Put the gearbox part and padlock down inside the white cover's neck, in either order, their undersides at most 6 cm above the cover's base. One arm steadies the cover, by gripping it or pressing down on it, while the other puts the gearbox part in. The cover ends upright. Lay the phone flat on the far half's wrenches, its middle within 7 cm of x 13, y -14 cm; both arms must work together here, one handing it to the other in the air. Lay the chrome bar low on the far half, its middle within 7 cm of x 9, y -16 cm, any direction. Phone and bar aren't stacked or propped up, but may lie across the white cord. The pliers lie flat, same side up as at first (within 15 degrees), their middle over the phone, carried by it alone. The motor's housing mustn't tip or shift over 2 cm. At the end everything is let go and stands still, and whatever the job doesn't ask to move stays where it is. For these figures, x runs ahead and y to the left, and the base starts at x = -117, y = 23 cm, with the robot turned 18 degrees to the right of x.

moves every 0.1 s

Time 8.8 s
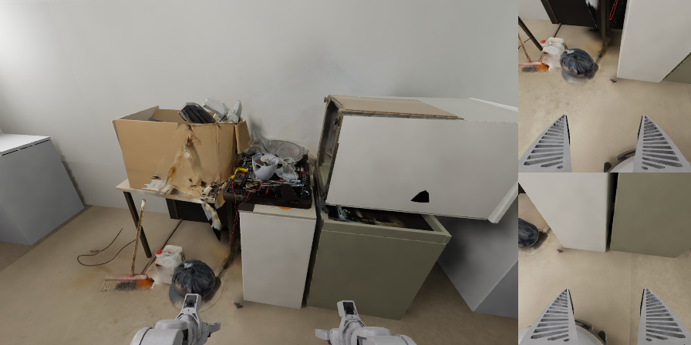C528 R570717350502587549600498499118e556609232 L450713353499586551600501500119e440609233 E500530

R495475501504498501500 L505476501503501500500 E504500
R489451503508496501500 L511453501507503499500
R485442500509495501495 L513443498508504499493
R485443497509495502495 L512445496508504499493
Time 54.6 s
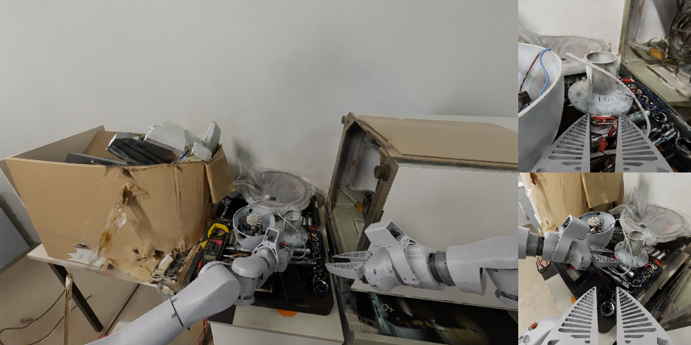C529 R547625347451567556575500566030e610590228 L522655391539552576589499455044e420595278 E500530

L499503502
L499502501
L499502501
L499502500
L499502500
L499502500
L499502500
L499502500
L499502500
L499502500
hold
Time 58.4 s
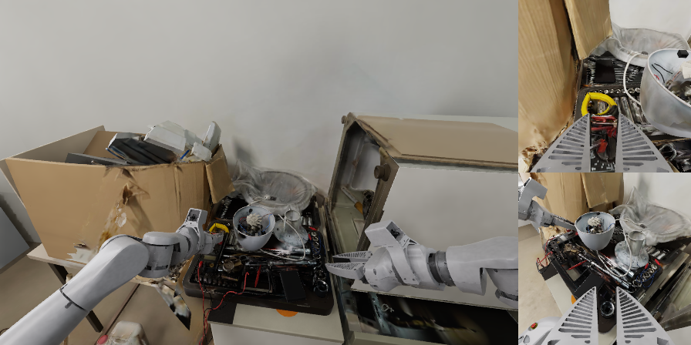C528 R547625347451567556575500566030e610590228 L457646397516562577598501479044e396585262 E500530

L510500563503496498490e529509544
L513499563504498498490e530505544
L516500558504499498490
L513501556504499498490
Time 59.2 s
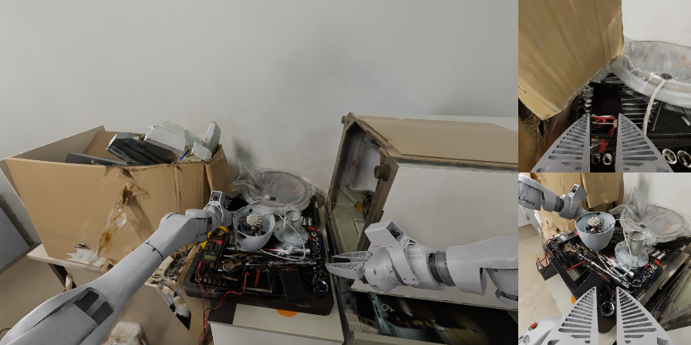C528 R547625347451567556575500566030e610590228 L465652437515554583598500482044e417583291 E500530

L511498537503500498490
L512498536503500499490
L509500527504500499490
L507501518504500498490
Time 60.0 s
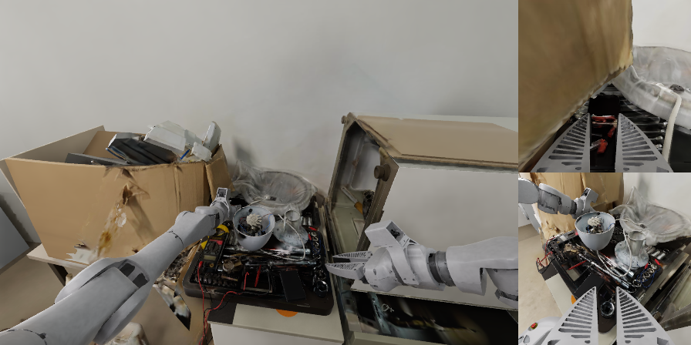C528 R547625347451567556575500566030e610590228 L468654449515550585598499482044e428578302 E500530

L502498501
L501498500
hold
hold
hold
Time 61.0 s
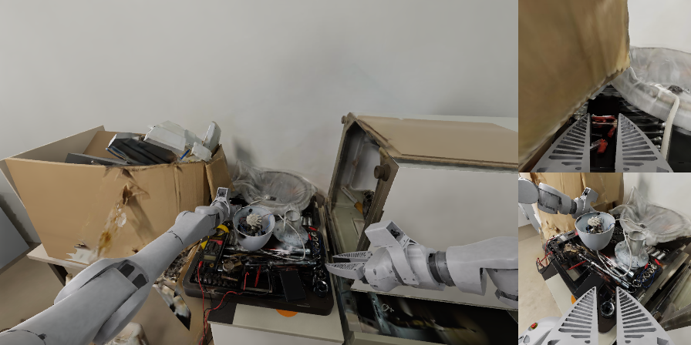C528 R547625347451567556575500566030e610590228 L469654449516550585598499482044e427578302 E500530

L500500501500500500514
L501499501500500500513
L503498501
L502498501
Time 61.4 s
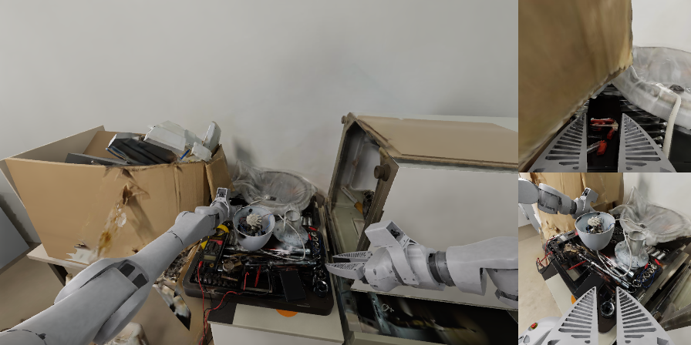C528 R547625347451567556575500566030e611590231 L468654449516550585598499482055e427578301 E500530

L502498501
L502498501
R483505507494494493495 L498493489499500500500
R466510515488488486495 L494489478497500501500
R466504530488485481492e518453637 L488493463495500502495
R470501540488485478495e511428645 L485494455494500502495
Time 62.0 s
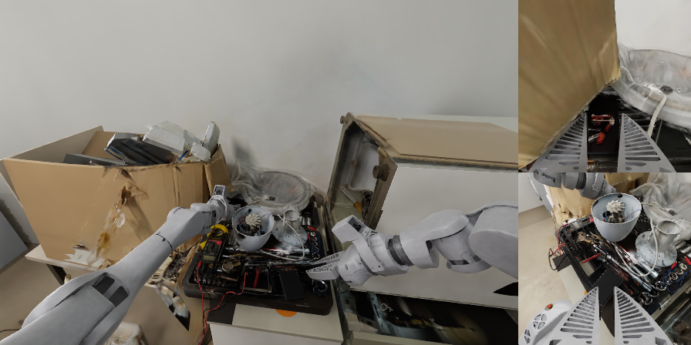C528 R532632347450578537564505576021e612586255 L466648441515553584599499483052e418582294 E500530

R477504545491481477500e501421633 L485496448495501501490
R483507550493477476500e488420623 L485497444495501501494
R488510554495472476500e482418610 L486499441497501502500
R492511559498468477500e475418600 L487499441
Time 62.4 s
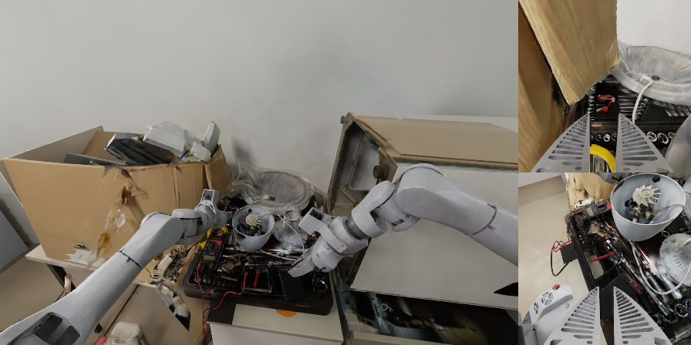C528 R521639352455587519547505588020e610574282 L461643421515555582598499482044e406586278 E500530

R492511562500464478500e466423589 L489499441499502501500
R494512563502462479500e456431580 L490497441e480508448
R494512562503461480500e445443569 L492497449499496491500e492516445
R491508558503462483500e436457558 L498500455499490481500
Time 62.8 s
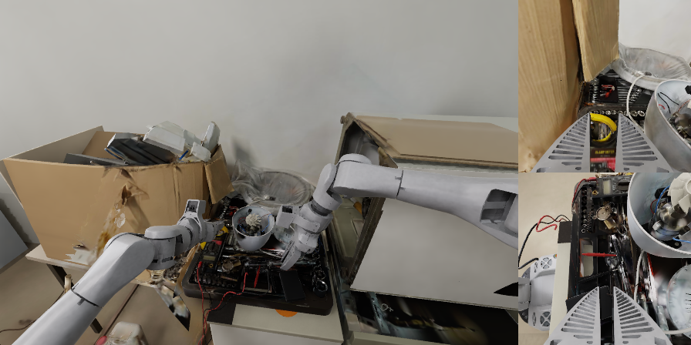C528 R517649366470595500508503600020e598559304 L456638402517553583599491486044e400591258 E500530

R489494541503477491500e456475533 L501499458499487476500
R488489518502492498500 L501496459499486475500
R496496503 L501493460499486475500
L501492461499486474500
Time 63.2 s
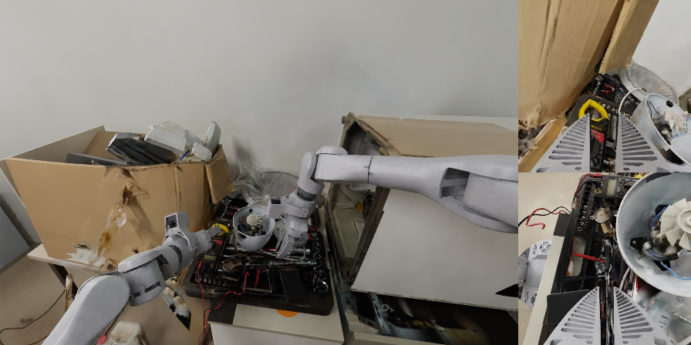C528 R514647373474597498495501600020e588553312 L455633388518547586591458504044e406598236 E500530

L500491461499485474500
R501499502 L499490461499485475500
R501499502 L500495476499491485500
Re503494500 L500502490499497495500
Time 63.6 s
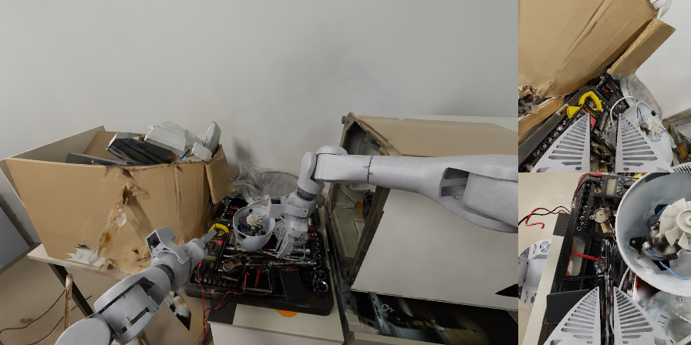C528 R514647373474597498495501600020e588553312 L455629377516543589575437517044e414601220 E500530

Re503495500 L500502498
R498497502
R498497501
R498498502
R498498501
R498498501
R498498501
R498498501
R498498501
R499498501
R499498501
R499498500
R499498500
R499498500
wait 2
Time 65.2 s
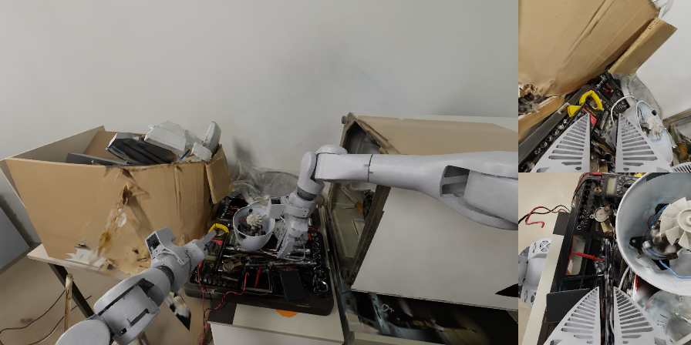C528 R515647373475597498495501600020e588553312 L455630376516543589575436517044e415601220 E500530

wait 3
R497510500
R494521501
R493528499
R495528498
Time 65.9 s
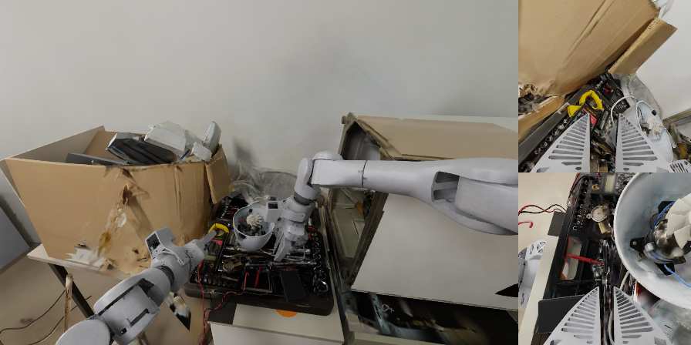C528 R512653374474597499495500600020e585555312 L455630376516543589575436517044e415601220 E500530

R497522498
R499518498
R500515498
R501515498
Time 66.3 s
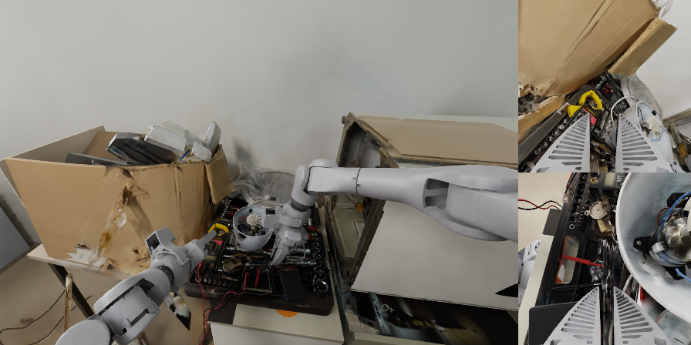C528 R510657374474596498495500600020e583558312 L455630376516543589575436517044e415601220 E500530

R502512498
R503508498
R503506498
R503505499
R503505499
R503505499
R504505498
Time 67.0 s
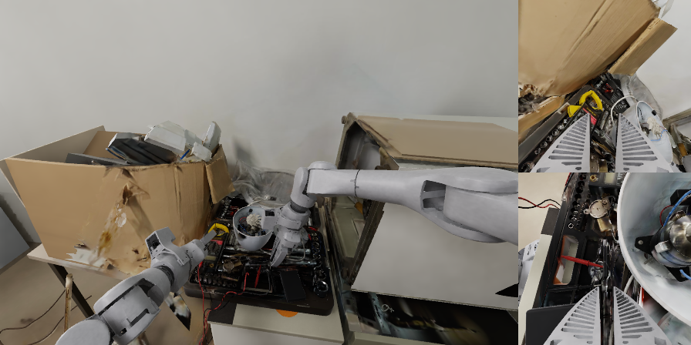C528 R510659374474597498495500600020e582559312 L455630376516543589575436517044e415601220 E500530

R504505498
R502504499
R502504499
R502504499
R502503498
R502503498
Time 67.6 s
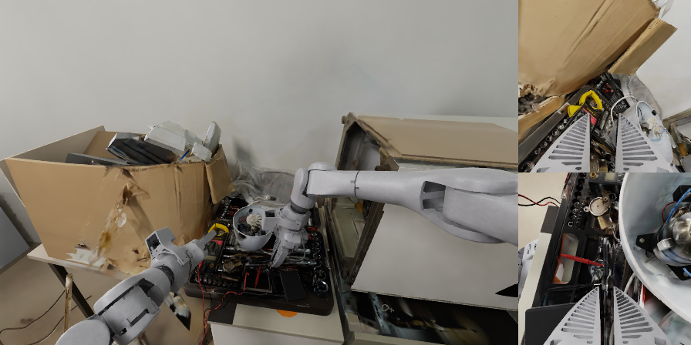C528 R510659374474597498495500600020e582559312 L455630376516543589575436517044e415601220 E500530

R502502499
R501502499
R501502499
R502502499
R502502499
R501502499
R501502499
R501502499
R502502499
R502502499
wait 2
R501501500500500500490
R500500500500500500490
R500500499500500500488
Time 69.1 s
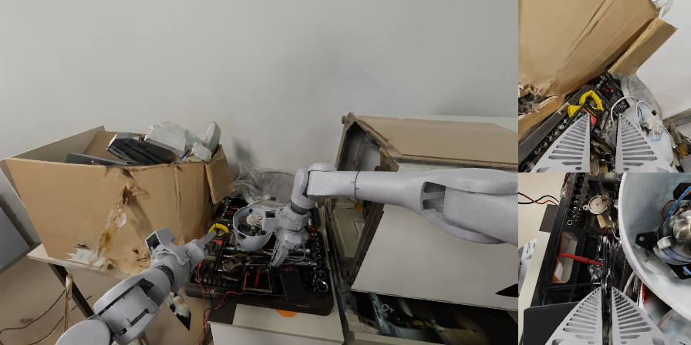C528 R511660374475597499495500600013e582559312 L455630376516543589575436517044e415601220 E500530

R500500498500500500489
R500500498500500500494
R500500498500500500494
R500500498499501500494
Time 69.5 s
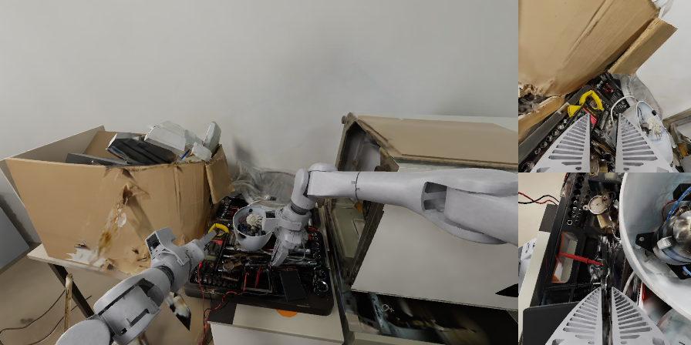C528 R511660374474597499495499600013e583559311 L455630376516543589575436517044e415601220 E500530

R500500498
R500500498
R500500498
R500500498
R500500498
R500500498
R500500498
R500494497
R500488497
R499477494 L497493496500497492500
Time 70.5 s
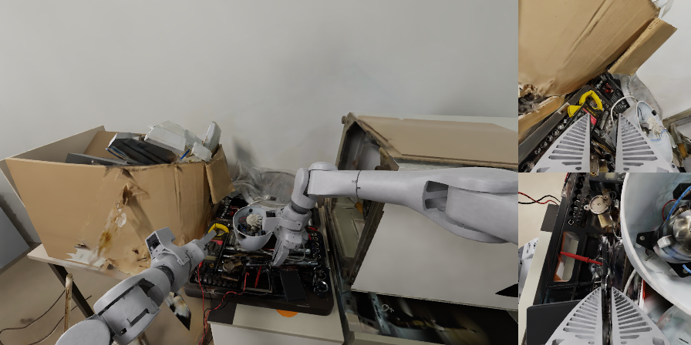C528 R511658373475597499495500600013e584558311 L455629376517543589574435518044e415601219 E500530

R497469492 L495486491500494485500
R494459492505500502490 L495484489500492482500
R492453490509501502490 L495485488499492482500
R490448490513502502490 L494485488499492482500
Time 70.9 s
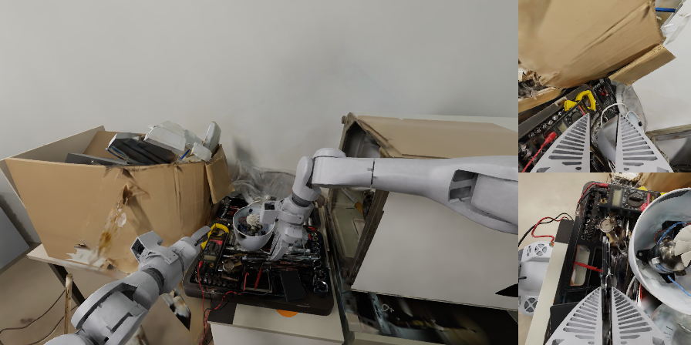C528 R508644369473596506495492600013e591553311 L453623372518539590553419524044e422601212 E500530

R490446492514502502490 L495485489500492482500
R488446497514502502490 L498486492500492482500
R487446504513503501490 L500487495500492482500
R482455515512503501490 L506487500500493484500
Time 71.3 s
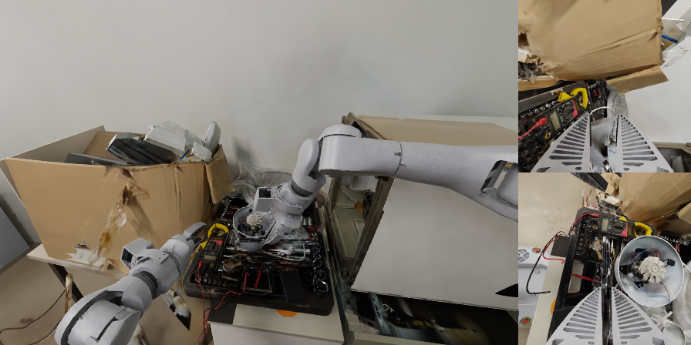C528 R503624369471592525499474596013e594549310 L453617369517535592529409529044e430602207 E500530

R478463524511502501490 L513486504500494485500
R474475529509502500490 L521487511500495487500
R473482536508502500490 L524489517500496490500
R472485539508502500490 L525492520500497492500
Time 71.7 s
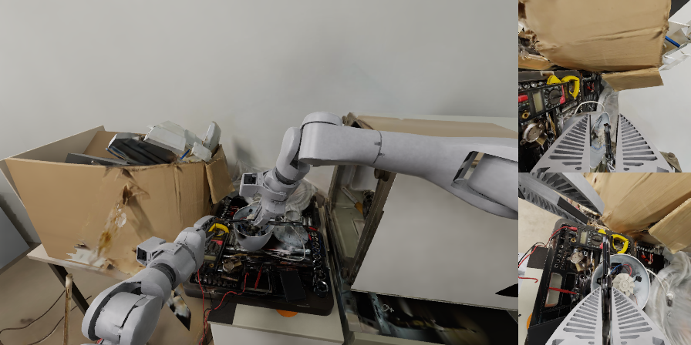C528 R493616381472589536502463593013e585548314 L462613374518532593512406531044e440605211 E500530

R472487538507502500490 L525493520500497492500
R481491522504501500490 L525493521500497492500
R491493509 L525493521500498493500e510507523
R498495503e502490501 L515495513501499496500e501504515
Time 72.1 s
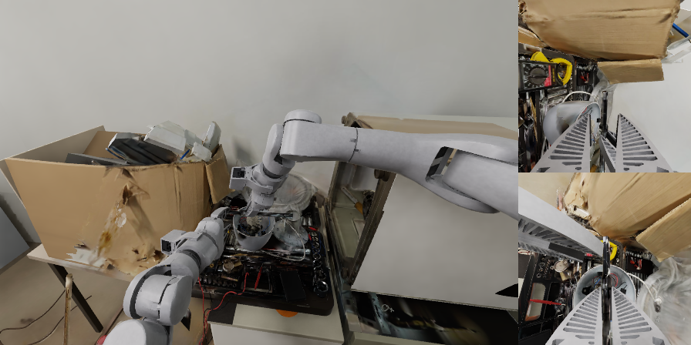C528 R488614388473587540503459591013e578547317 L472611380518531593501405531044e447608218 E500530

R499495503e503491501 L503498505
R499493504
R500494504
R500495503
R500495503
R499495503
R499495503
R499495503
R499495503
R499495503
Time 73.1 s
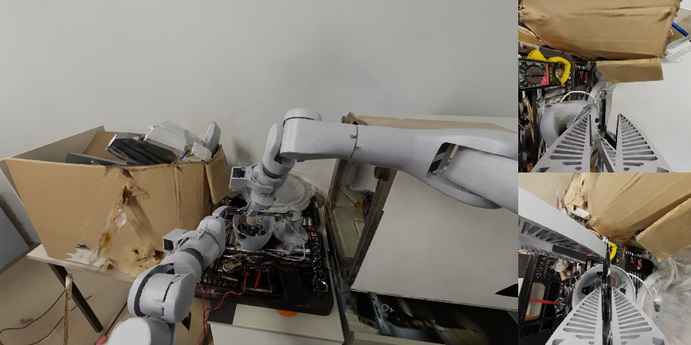C528 R488614388473587540503459591013e578545317 L473611382518530594501405530044e446608219 E500530

R499496502
R499497501
R499498501
R499498501
R499498500
R499498500
R499498500
R499498500
R499498500
R499498500
R499498500
hold
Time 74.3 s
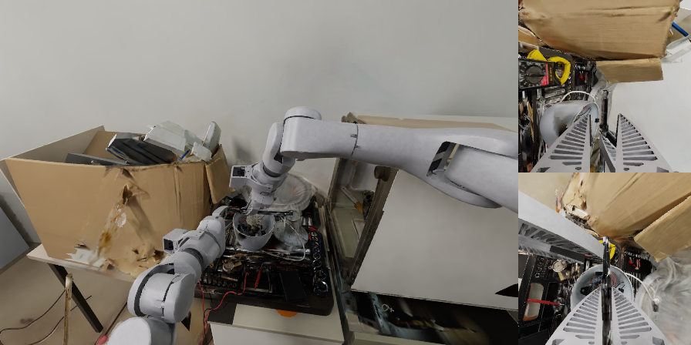C528 R488613389473587541503458591013e578545317 L473611382518530594501405530044e446609220 E500530

hold
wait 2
L501502508
L503505516
L503505520
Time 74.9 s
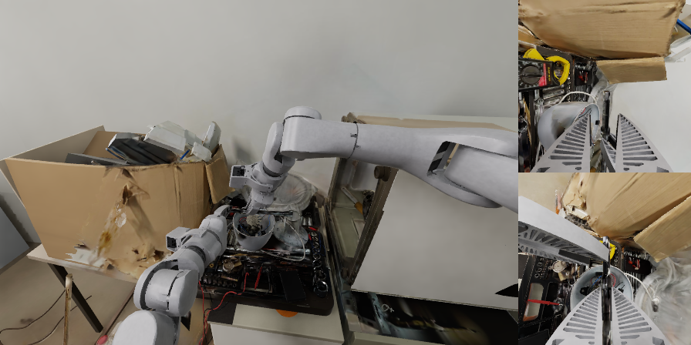C528 R488613389473587541503458591013e578545317 L474612385518530594501405531044e446609223 E500530

L503504520e491504522
L503504520e489503522
L503505520
L503502513
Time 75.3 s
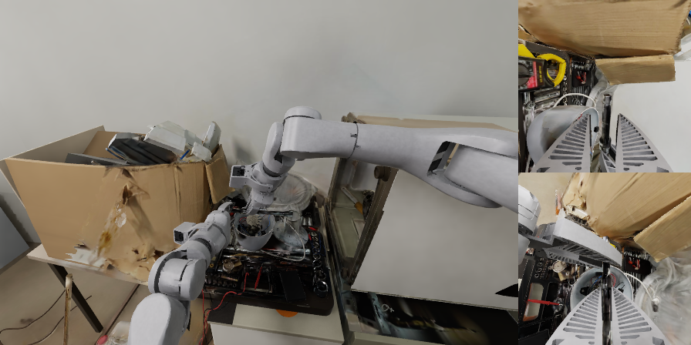C528 R488613389473587541503458591013e578545317 L475615393518530594501405530044e444610230 E500530

L501499505
hold
hold
hold
L500500500500500500460
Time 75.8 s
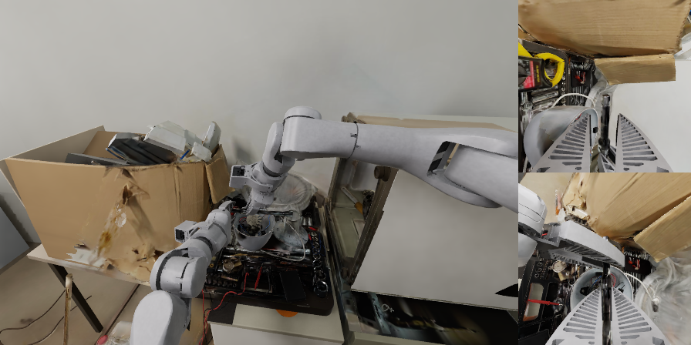C528 R488613389473587541503458591013e578545317 L475614393518530594501405530035e444611232 E500530

L500500500500500500460
L500500500500500500474
L500500500499500500485
L500500500499500500485
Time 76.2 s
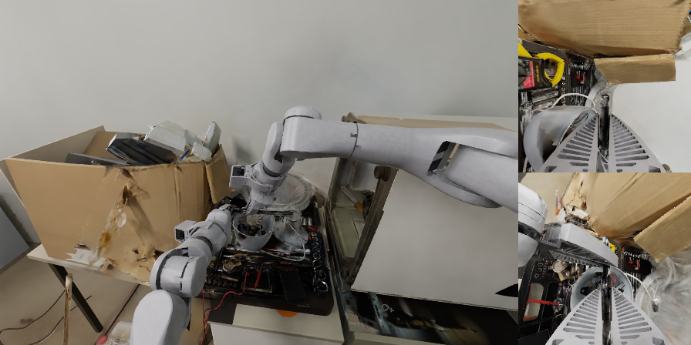C528 R488613389473587541503458591013e578545317 L475614393518530594501405531015e444611232 E500530

L500500500500500500485
hold
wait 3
R500500499500500500528
R500500499500500500528
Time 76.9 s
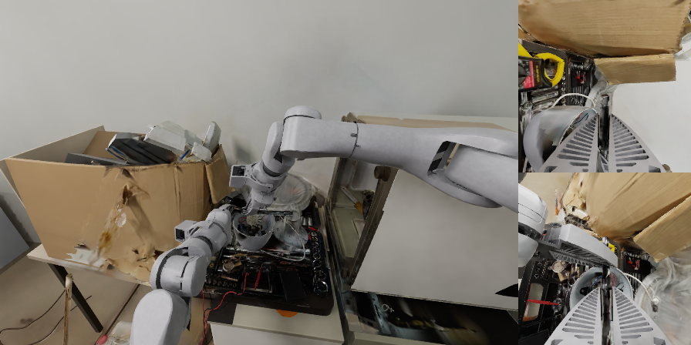C528 R487613389473587541503458591026e578545317 L475614393518530594501405531015e444611232 E500530

R500501499500500500523
R501502499500500500505
R501502499
R502502500
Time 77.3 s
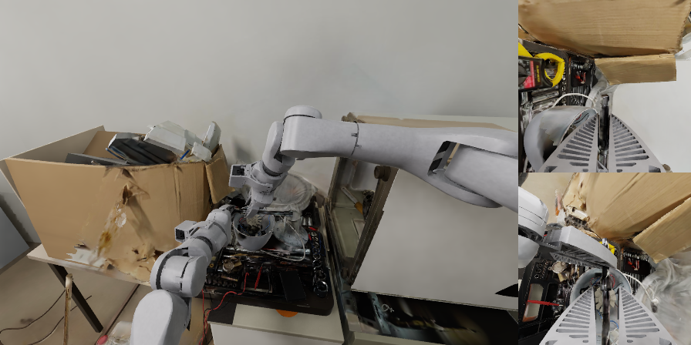C528 R487613389472587541503458591038e578545317 L475615393518530594501405531015e444611232 E500530

R501502500
R506488492
R511474485
R521476483499505504508
R527485484499509509508
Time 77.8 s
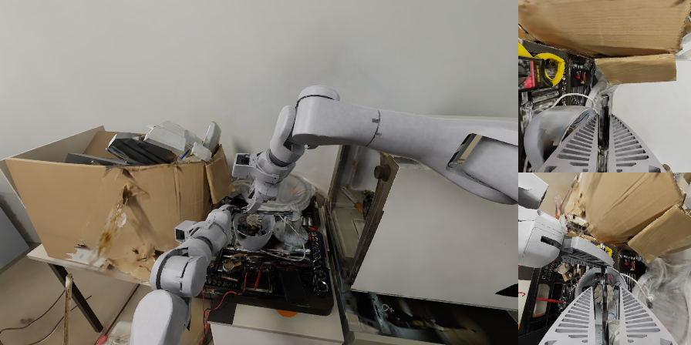C528 R490602384469585543508458590043e584544315 L475615393518530594501405531015e443611232 E500530

R535506482497514513518
R539519481495517516515e546534469 Le493500501
R542520484495519518521 L496501521e491501523
R542524482495519518514 L492502543499500500490
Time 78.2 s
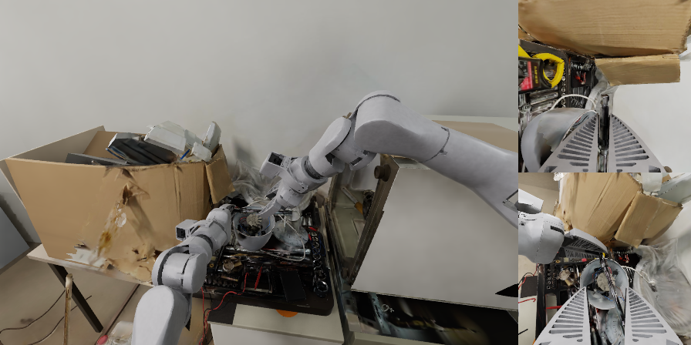C528 R503601380458577549538466586066e600555303 L474616398518531593501405531015e442610237 E500530

R539530478494518518520 L489499555498501500490
R538532476493517518514e553518435 L491497557
R536531480493517518521e553503431 L492504553499501500490
R538523489495519518515 L494512549497501500490
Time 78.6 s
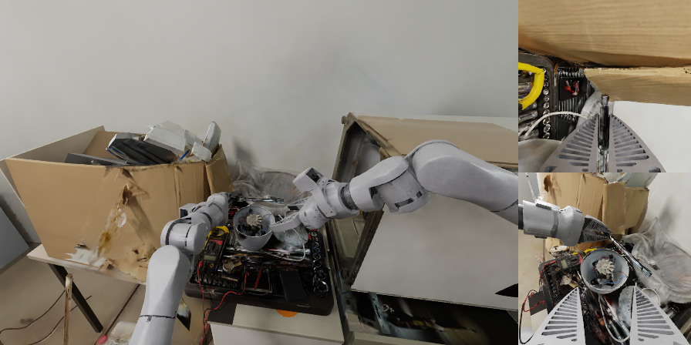C528 R515607374451567555564485575090e618564280 L469619418518534592501406535015e439609256 E500530

R535528493497519517518 L496523533494501501490
R533534495497518516512 L498530519492501501490
R530542507502517512507 L499537508491501500490
R528547519507517508500e497528463 L499538505492501500490
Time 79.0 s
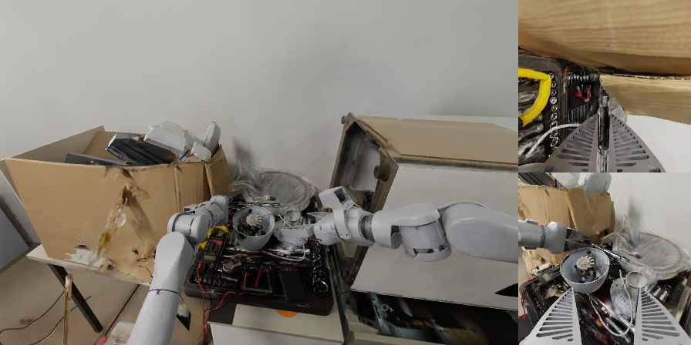C528 R526614376452556567580498560103e627562261 L468631425518543588501410543015e438606266 E500530

R521551526508516507500e483548473 L500537505491500501490
R515554526507515507500 L500535507491500501490e506494518
R511552528507514507500 L499531510491499502490
R511547532508515507500 L503529511491499502490
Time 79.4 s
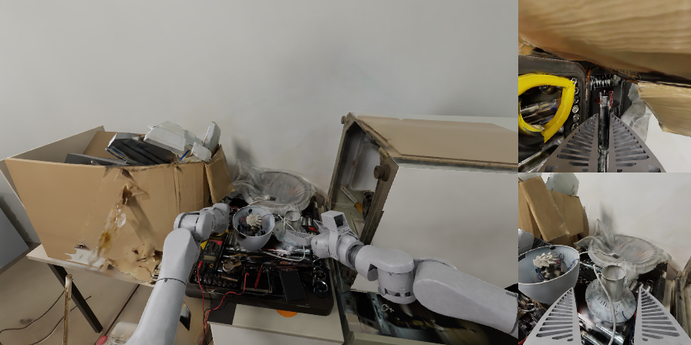C528 R534631390464542583591497541103e618581253 L467646427517554582503416555015e439604272 E500530

R506530518504509505500 L503523511492499501490
R499514503500503503500 L501519509493499501490
R499505498 L500514507495500501490
R500505497 L501511506496501500490
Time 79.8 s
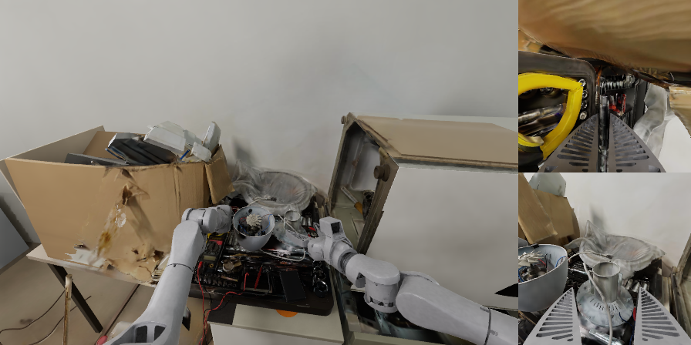C528 R535637395469537588594500534103e612589252 L468655430515563577504422563015e440600280 E500530

R500505497 L501505503
R500505497
R500505496
R500505496
R500505497
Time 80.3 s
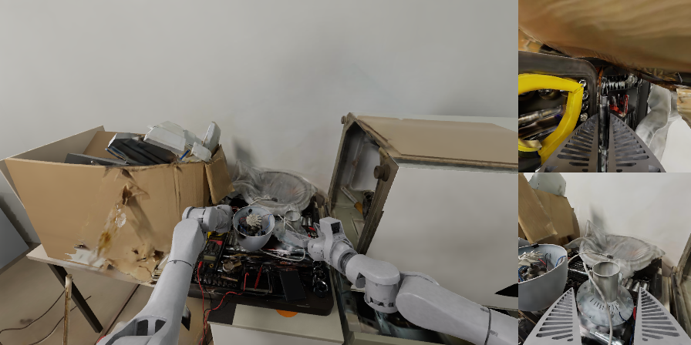C528 R535637395469537588594500534103e612589252 L468656431516564576504423564015e440599282 E500530

R500505497
R500505497
R500505497
R500505497
R500505497
R500504497
R500503498
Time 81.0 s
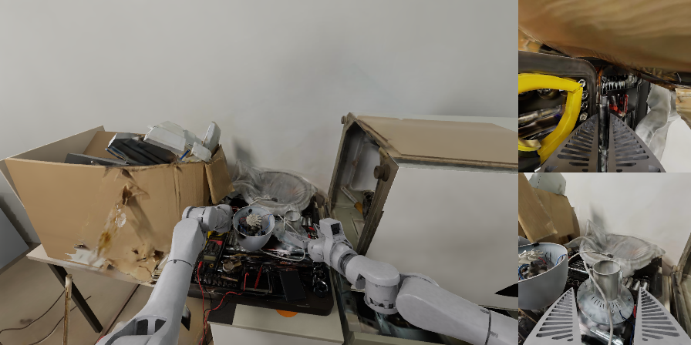C528 R535638395469537587594500534103e612589252 L468656431516564576504423564015e440599282 E500530

hold
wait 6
L500499500500500500514
L500497500500500500509
L499495500500500500512
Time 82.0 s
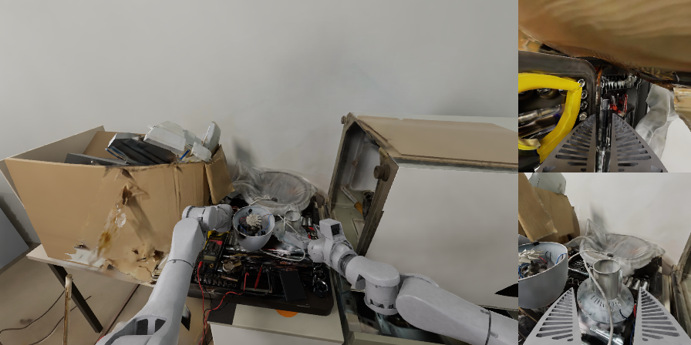C528 R535638394469537587594500534103e612589252 L468656431516564575504423564023e440599281 E500530

L499494498500500500505
L497486489
L495481479
L494480473501501501500
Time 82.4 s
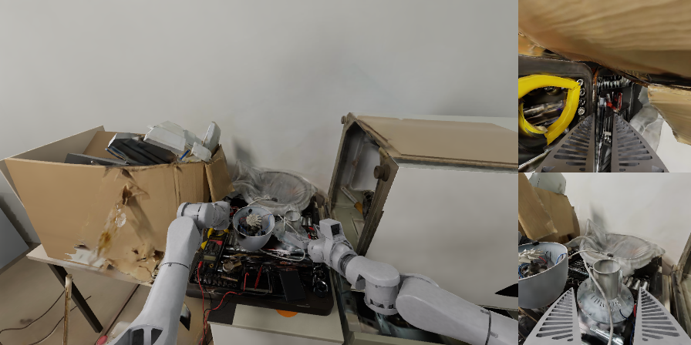C528 R535638394469537587594500534103e612589252 L467649426516563576504423564027e439602276 E500530

L494481470501502502500
L490482458503505507500
L488482449506507512500
L490488442508509515500
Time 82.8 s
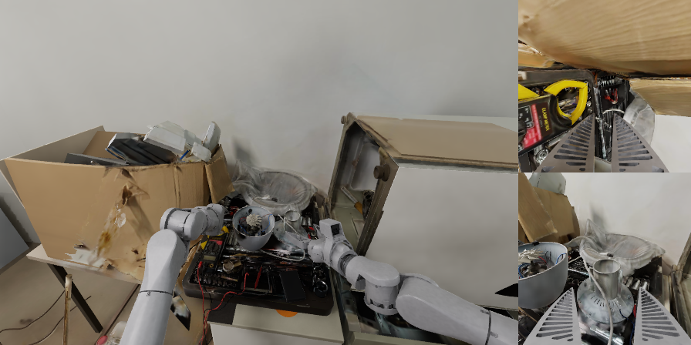C528 R535638394469537587594500534103e612589252 L463639411515559579517420557027e435607261 E500530

L490491441508510515500
L496498450508515516500
L500502460508520517500
L502506471508526517500
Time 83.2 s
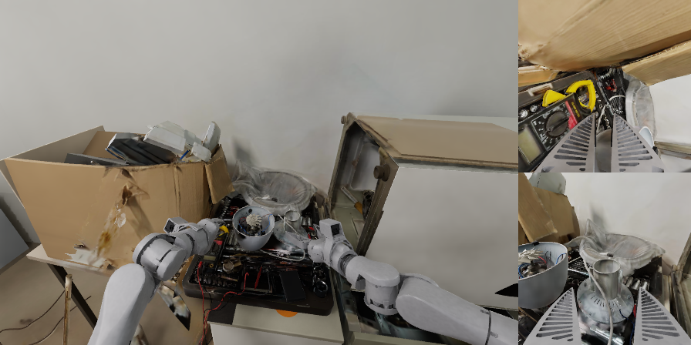C528 R535639394469537587594500534103e612589252 L463636394523552582546420539027e421606244 E500530

L503507479509529518500
L503509482508530519500
L502509482508530519500
L501508485509530518500
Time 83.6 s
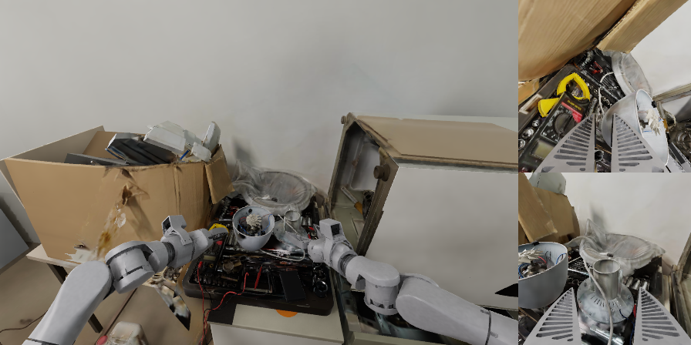C528 R535639394469537587594500534103e612589252 L465638388542550576570429508027e403596243 E500530

L502508486509530518500e464465519
L503508486509529518505e470465523
L504506487509529518505
L503506488509529518500
